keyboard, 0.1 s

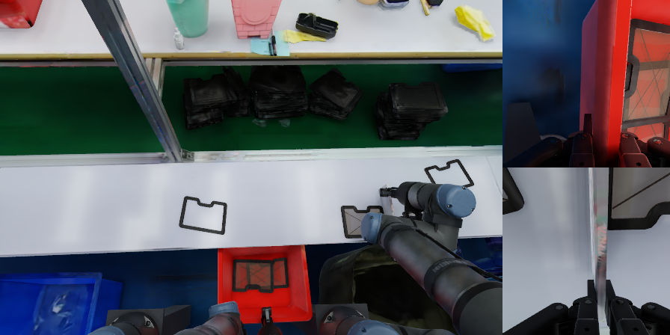R 505 888 290, 0 93 37, -100 0 1, 8. L 88 1025 -94, -3 91 42, -7 -42 90, 15. Camera 941, 4 92 38, 100 -4 0

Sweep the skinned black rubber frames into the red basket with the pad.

R> a5 e1 x8 L> x15
